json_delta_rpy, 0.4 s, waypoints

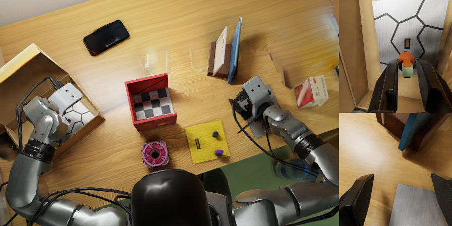R 293 -227 35, 65 32 -69, 43 -90 -1, 61. L 293 276 78, 10 4 -99, -79 -60 -10, 17. Camera 97 10 942, 19 -3 -98, -15 -99 0

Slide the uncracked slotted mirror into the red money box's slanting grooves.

{"right": {"position": {"x": 8.2, "y": -20.2, "z": -0.2}, "rotation": {"roll": -0.5, "pitch": -0.8, "yaw": -5.0}, "grip": 0.75}, "left": {"position": {"x": 0.0, "y": 0.0, "z": -0.1}, "grip": 0.00}}
